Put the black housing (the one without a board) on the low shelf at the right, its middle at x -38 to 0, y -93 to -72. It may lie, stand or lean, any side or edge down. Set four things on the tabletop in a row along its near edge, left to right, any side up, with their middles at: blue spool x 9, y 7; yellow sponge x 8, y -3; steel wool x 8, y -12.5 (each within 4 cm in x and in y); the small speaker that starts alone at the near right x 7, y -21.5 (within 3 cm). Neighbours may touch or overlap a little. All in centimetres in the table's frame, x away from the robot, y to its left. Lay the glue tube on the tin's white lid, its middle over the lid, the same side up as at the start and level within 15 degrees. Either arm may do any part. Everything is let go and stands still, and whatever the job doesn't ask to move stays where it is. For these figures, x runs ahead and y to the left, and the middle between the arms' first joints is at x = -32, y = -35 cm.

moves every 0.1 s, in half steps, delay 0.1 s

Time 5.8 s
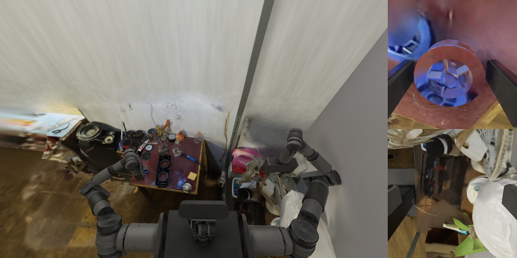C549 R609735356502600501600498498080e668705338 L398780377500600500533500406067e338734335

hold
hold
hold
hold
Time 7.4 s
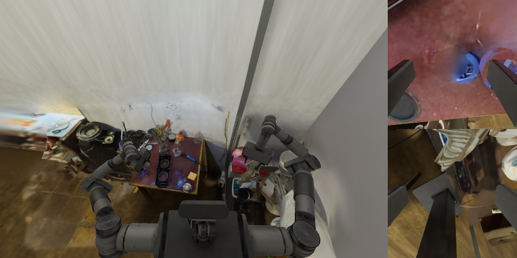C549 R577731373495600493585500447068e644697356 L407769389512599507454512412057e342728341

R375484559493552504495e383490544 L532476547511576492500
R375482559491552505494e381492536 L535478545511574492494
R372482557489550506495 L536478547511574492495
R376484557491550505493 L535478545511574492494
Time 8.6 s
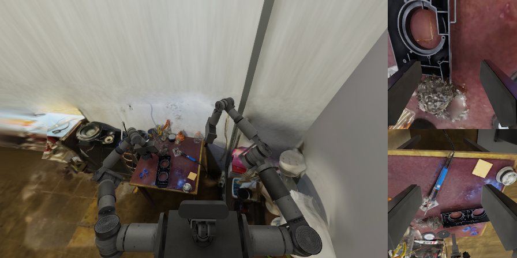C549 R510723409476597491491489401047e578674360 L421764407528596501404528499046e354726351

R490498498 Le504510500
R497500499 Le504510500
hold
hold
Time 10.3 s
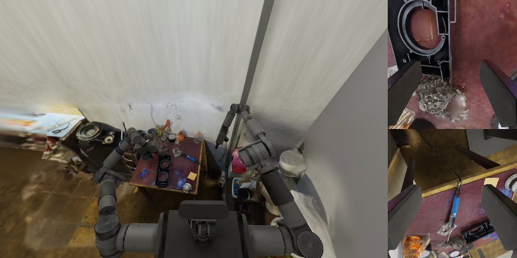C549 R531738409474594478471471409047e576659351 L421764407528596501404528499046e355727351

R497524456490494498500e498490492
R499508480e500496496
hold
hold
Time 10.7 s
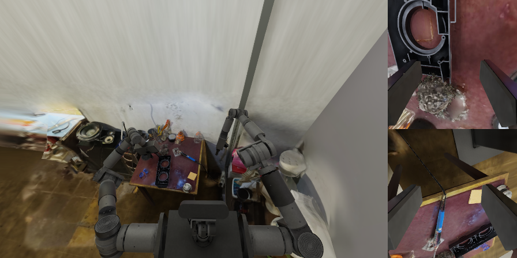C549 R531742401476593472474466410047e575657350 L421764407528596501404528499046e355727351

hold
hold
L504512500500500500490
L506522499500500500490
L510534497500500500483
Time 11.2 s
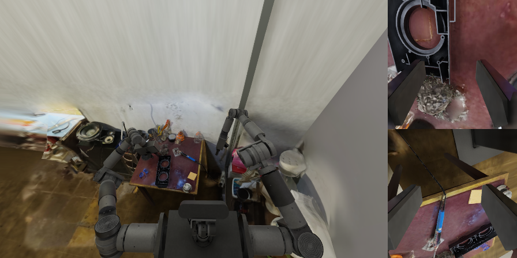C549 R531742401476593472474466410047e575657350 L421766407528596501404528499039e355728351

L514542497500500500486
L514542497500500500489
L512540498500500500493
L510532497
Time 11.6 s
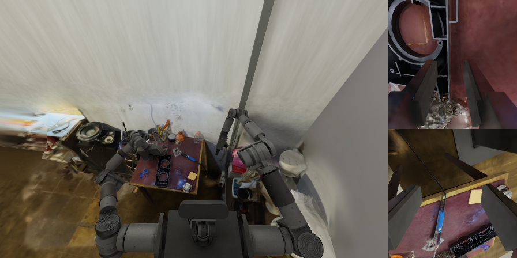C549 R531742401476593472474466410047e575657350 L423773407528596501404528499020e356732350

L507526496
L504514498497500499481
L502506499497500499481
hold
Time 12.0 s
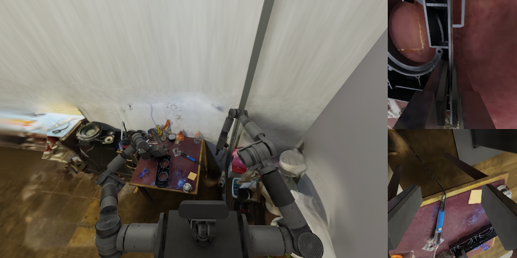C549 R531742401476593472474466410047e575657350 L425778406529596501404529498003e356735350

hold
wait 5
L500486496
L502472492
L506448486503498501497
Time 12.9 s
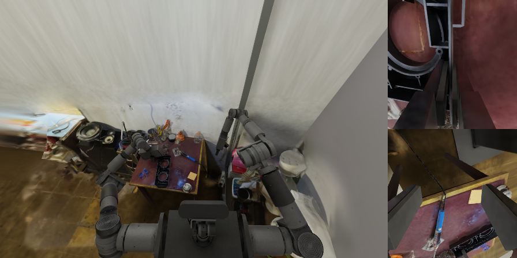C549 R531742401476593472474466410047e575657350 L425777406528596500404528498003e356734350

L508428480
L528430476502486499497
L549440476502472499497
L583458474502454499497
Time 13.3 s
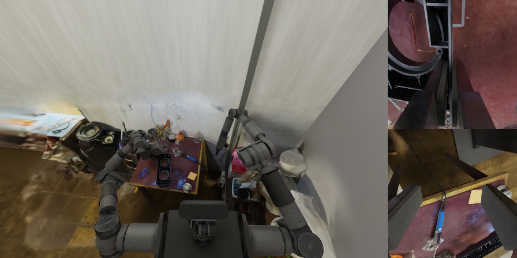C549 R531742401476593472474466410047e575657350 L429764401528596503405528489003e358730352

L608472472500440500497
L625482467500436500497e605518544
L634486467503430501497e633522545
L642488465502430499497
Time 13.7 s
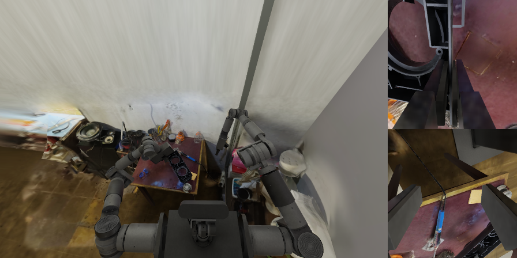C549 R531742401476593472474466410047e575657350 L450759396523596516422528444003e373730359

L641486464502432499497
L625486467502440499497
L614486471502446499497e666516501
L580490480500464500497e628522489
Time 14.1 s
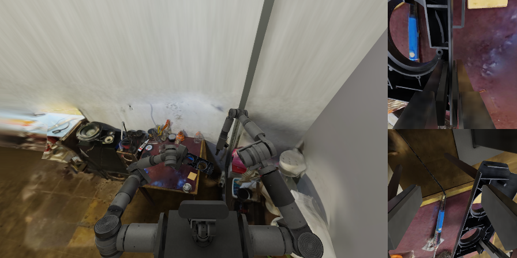C549 R531742401476593472474466410047e575657350 L477756390509596528465529411003e404731365

L560496477498482496497
L525498491499490498497
L506500499
hold
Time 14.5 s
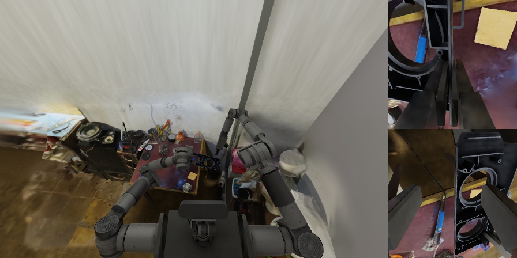C549 R531742401476593472474466410047e575657350 L485755387509596527474529408003e418733364

hold
hold
R497510495500500500489
R493522490501498502489
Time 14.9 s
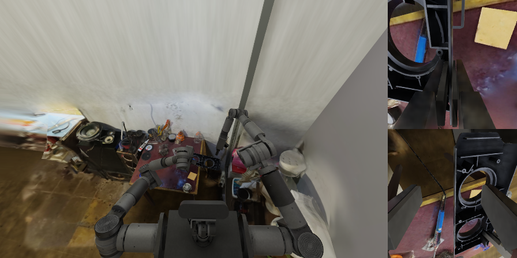C549 R531742401476593472474466410043e575657349 L485755387508596527474528408003e418733364

R490532485501498502483
R491536482500500500486
R489536483500500500491
R490534485500500500495
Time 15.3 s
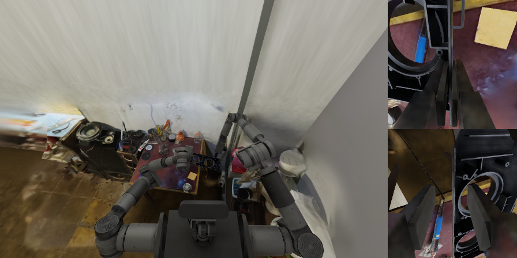C549 R529749399476593473475467409023e573656348 L485755387508596527474528408003e418733364

R492528489
R493524490
R496514493500500500479
R498504496499500498479
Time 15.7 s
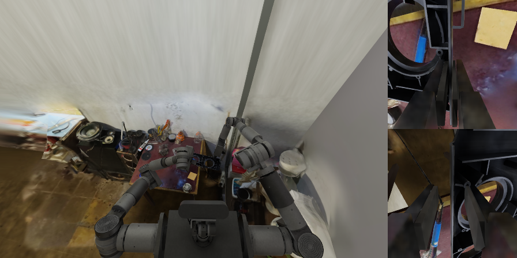C549 R528754397476593473475467409012e572656348 L485755387508596527474528408003e418733364

hold
hold
hold
hold
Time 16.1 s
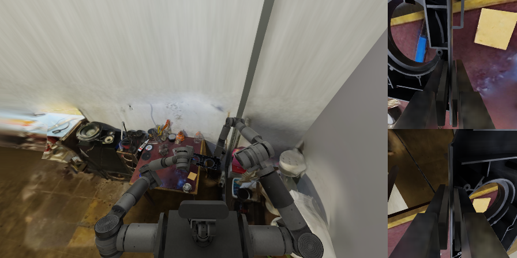C549 R528755396477593473474467409003e572656348 L485755387509596527474528408003e418733364

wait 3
L500500500500500500520
L500500500500500500520
L500500500500500500508
hold
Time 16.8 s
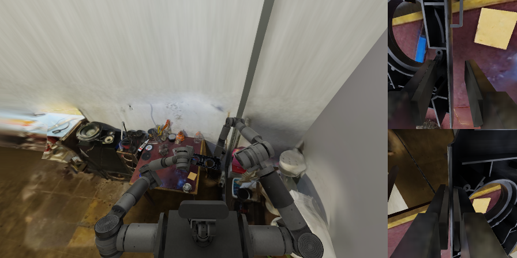C549 R528755396477593473474467409003e572656348 L485755387509596527473528408022e418733364

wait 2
L500490496
L499480494
L497462490
L497448486
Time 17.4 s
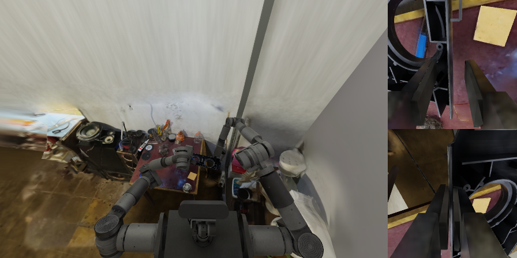C549 R528755396477593473474467409003e572656348 L484753387508596527474528408022e419731364

L501454488
L501468493
L500486496e494478506
L502496499e491484505
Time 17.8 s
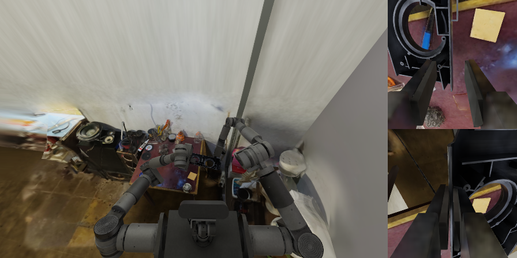C549 R528755396477593473474467409003e572656348 L484745384508596527474528408022e421727365

L497498504
hold
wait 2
R504502486501496502498 L502500495496502502506
R507502474501490502498 L502500492493504504506
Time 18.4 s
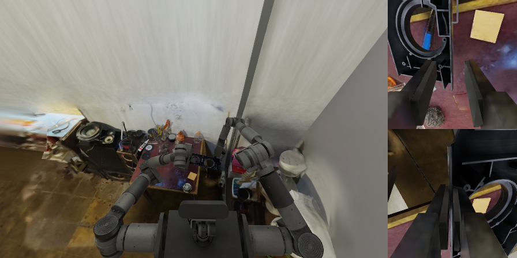C549 R528756395476593472476467409003e572654346 L484745384508596526473527408026e420725366

R510500442504482500498 L506500490490506503511
R512502417506474499498 L510500488487506505510
R517496391506466499498 L509498486487506505513e506476503
R522500380509462500498 L509498486487508505510e503472505
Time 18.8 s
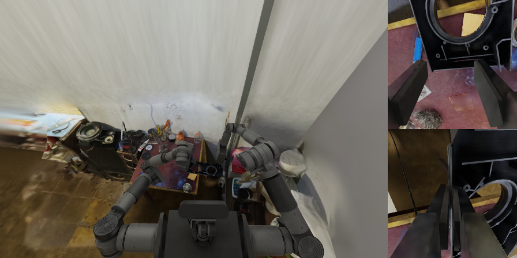C549 R530757382481594472490470405002e572646340 L485745382506598518468519407040e422723366

R534508380509460500498 L506498490487508505512
R545516388509458500498 L508498489487506505510
R557530395510456502498 L507504487487506505511
R568538403508454502498 L508510489488506504508
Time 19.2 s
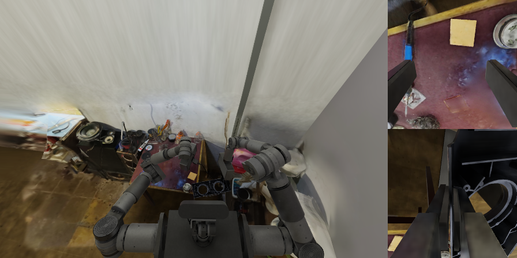C549 R539761358490596474521477405002e572633327 L486745379503600508463509408059e424720366

R574548413508452502498e510476472 L507522492490504503507
R577558423507452505498e503488485 L505532493492504502505e496506500
R583572434505450502498 L503542494495502503500e488516499
R579582444504448503498 L498550496497502504500
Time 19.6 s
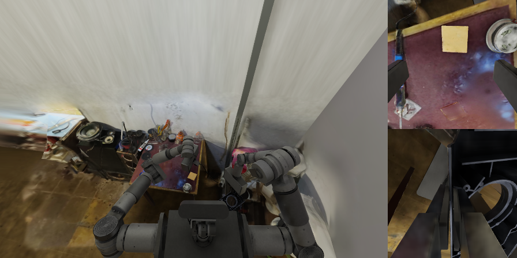C549 R554772342496598479556485419002e576630323 L488750377501600502459502409068e425721366

R576592451503448505498 L498562496
R578598454502448504498 L499568498
R577602457499450503498 L499572498
R576604460499450503498 L497572499e495562482
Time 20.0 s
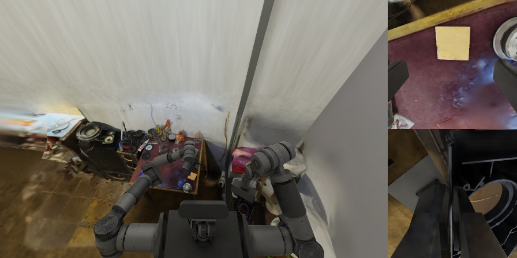C549 R572794334501599483587490452002e579641337 L488764377500600501459501409068e422729364

R572604464497458499498 L496554497e500554482
R571610467496464497498 L501542493
R565614473497468495498 L501520497
R561616474496472493498 L499506498
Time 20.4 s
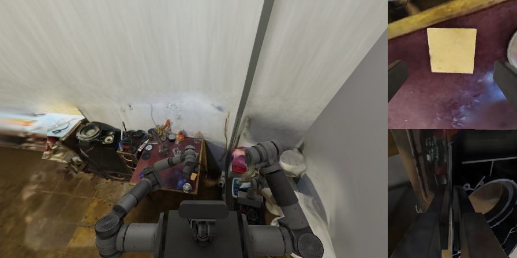C549 R586816329508599485597489480002e580662353 L487773377500600500459500409068e422737362

R552618479495476491498
R547616482494482489498 Le506510494
R531612486495488487498 Le508512494
R521610489496492484498
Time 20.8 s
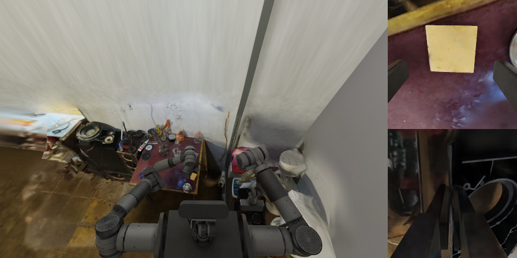C549 R595837328516598485598483493002e577685361 L487773377499600501459500409068e422738362

R509600491496494484498
R503590485496502484498
R500574487499502489498e507582501
R496558484497502495498
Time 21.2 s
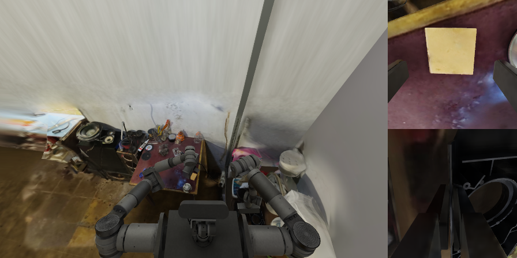C549 R598856329527595485596472496002e572705361 L487773377500600500459500409068e422738361

R500540491
R501530497
R501516497500500500520e522516504
R501504497500500500520e523506506
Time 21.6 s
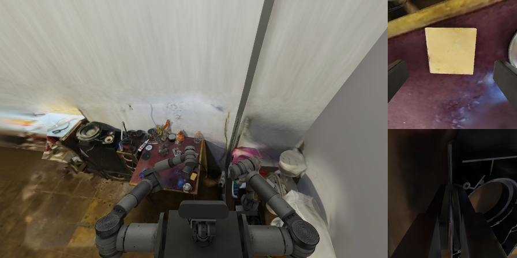C549 R597864327529594484596471497013e573714361 L487773377500600500459500409068e423738361

R499500498500502500509
hold
hold
hold
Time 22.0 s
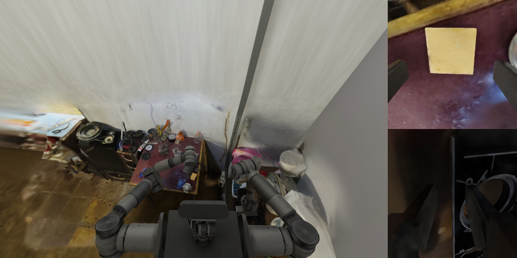C549 R597864327528594484596471496021e575714362 L487773377500600500459500409068e422739361

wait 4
R498490501 L500510500
R495480503 L502518499
R488454507501500502500e523454508 L502528499
R482434509500500504500e532432510 L502536499
R484414504502504512500 L499532498
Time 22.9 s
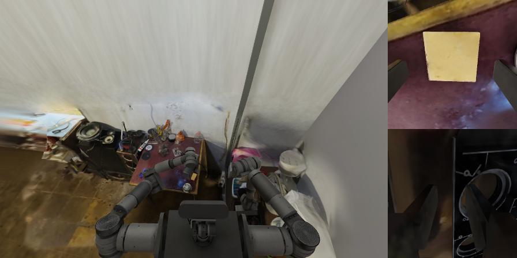C549 R595858327528595484596471497021e577708362 L488777377500600501459501409068e422741360

R487402500502502517500 L497526499
R494422501501502515500 L499518498e507526487
R496446505501502511500 L499514498e509524486
R497474504 L504508495497500499473
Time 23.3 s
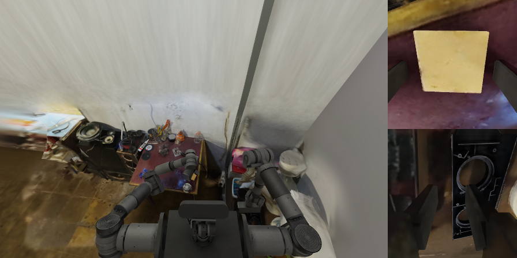C549 R593841327518597484598481497021e589692364 L488782377500600501459501409068e422744359

R500492504e518494500 L500502500499500498473
Re513504502 L501500502500500500490
L500500500500500500492
L500500500500500500492
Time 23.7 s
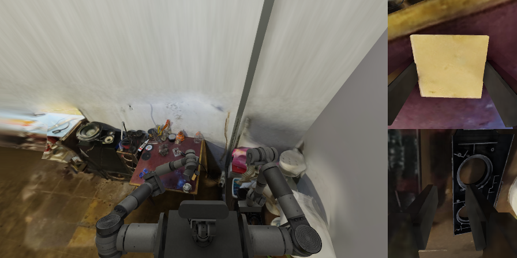C549 R593839327517597484598483496021e592689364 L488782377500600500458500409050e422745358

L498500501500500500492
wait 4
L500482500
L499462498
L463460499500496500490
L428466500500490500490
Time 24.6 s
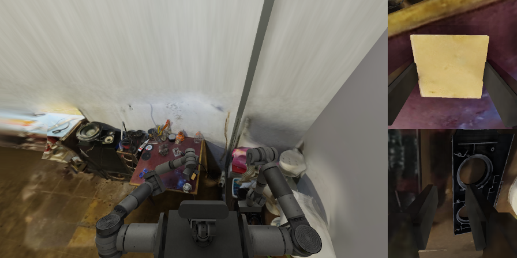C549 R593839327516597484598483496021e593689364 L486778376500600500459500409049e421744359

L394482500502484499490
L376494498502484499490e386512502
L369502497500484500490e372506498
L363500502501482502490
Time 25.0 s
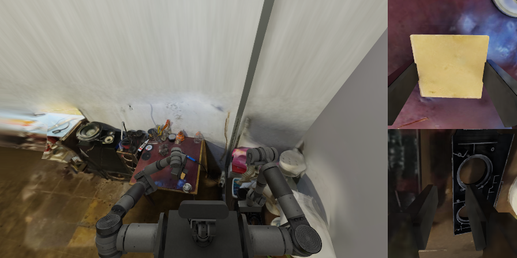C549 R593839327516597484598483496021e593689364 L462774375500600500469500405049e401746359

L364498500500482500490
L365500497500482500490e361484476
L368502498500480500490e352468472
L362500501500480504490
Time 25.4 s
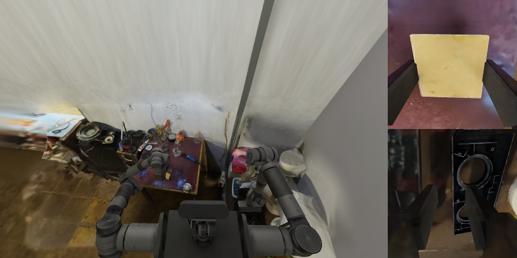C549 R593839327516597484598483496021e593689364 L438774374501600500480500402049e380746355

L407518500499488503490
L452540498500494500490e437502467
L482538496e459498479
L487528498
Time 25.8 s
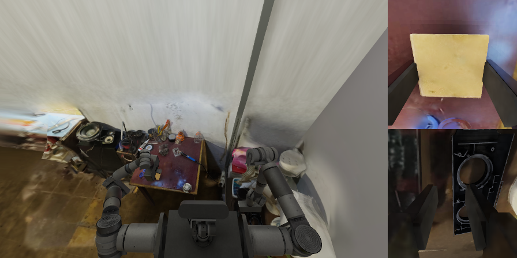C549 R593839327516597484598483496021e593689364 L423778375501600500487500401049e362744349

L497514499501500502521
L499506498500500500521
L502500499500500500509
hold
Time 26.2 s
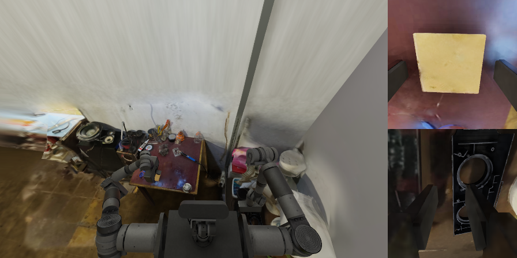C549 R593839327516597484598483496021e593689364 L422781374500600500487500401069e361745348

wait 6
L529484491500492500500
L560466482500486500500
L597462474499482498500
L618466467501478497500
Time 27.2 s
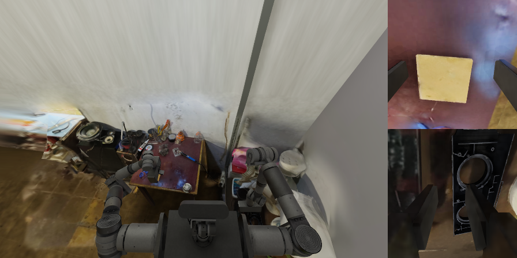C549 R593839327516597484598483496021e593689364 L430777372500600500497500400069e368744352

L627468462502478499500e616482547
L626468460500478500500e619476541
L625466463502478499500
L627468462502478499500
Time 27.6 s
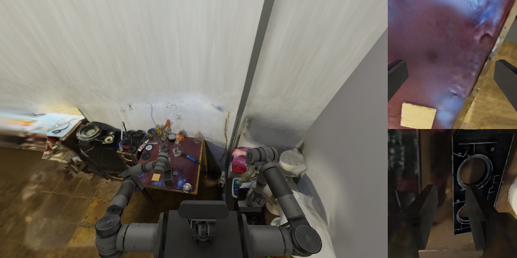C549 R593839327516597484598483496021e593689364 L454771364500600500517500401069e391741360

L618474462500480500505
L610480464499482498505
L566504479501490497500
L525526491
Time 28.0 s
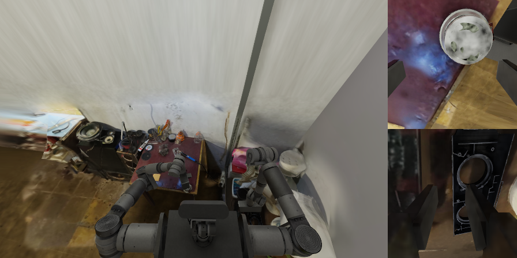C549 R593839327516597484598483496021e593689364 L476767357500600500532500405074e413738363

L503522496
L499508498
hold
hold
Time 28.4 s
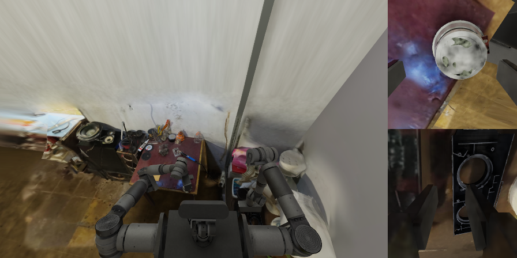C549 R593839327516597484598483496021e593689364 L478770356501600500533500406074e414740362

L503508496
L507516492
L508526489
L508532489
L503530494498500501494e509534484
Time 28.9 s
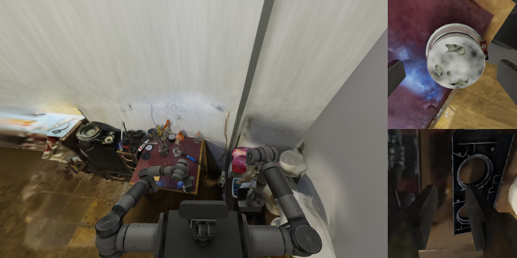C549 R593839327516597484598483496021e593689364 L480774355500600500533500405074e415742361

L501526497498500501494e509536482
L503516496498500501462
L501504497500500500464
L500500500500500500483
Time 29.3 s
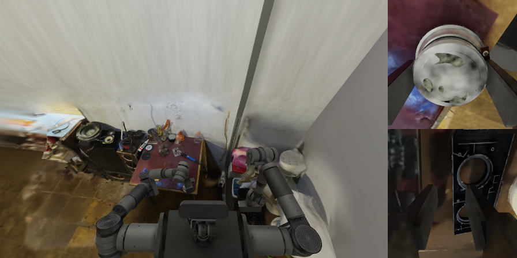C549 R593839327516597484598483496021e593689364 L480778355500600500533500406049e416747359

L500500500500500500486
L500500500500500500486
L500500500500500500486
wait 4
L498480501
L496460505500498500490
L473464544502472499490
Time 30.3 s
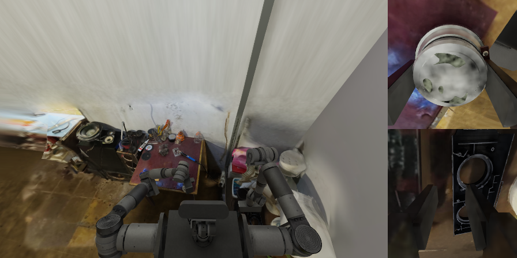C549 R593839327516597484598483496021e593689364 L479776355500600500533500406048e415746359

L449478579502448499490
L449500575500452500490
L458514561500462500490
L476512531500480500490e471498502
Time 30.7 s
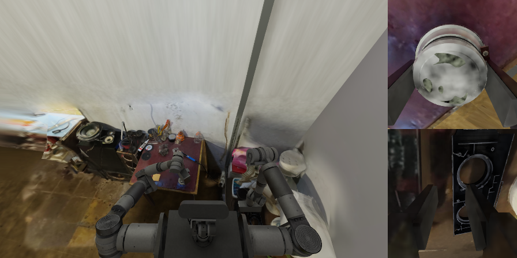C549 R593839327516597484598483496021e593689364 L471772368500600500559500420048e409743361

L492504506
hold
hold
hold
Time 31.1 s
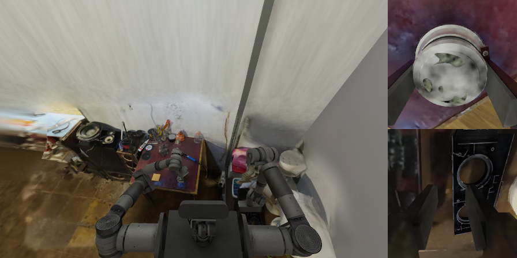C549 R593839327516597484598483496021e593689364 L469773370500600500564500423048e406744361

L500512500
L500522500
L499520498
L497516499
L500508500498500501528
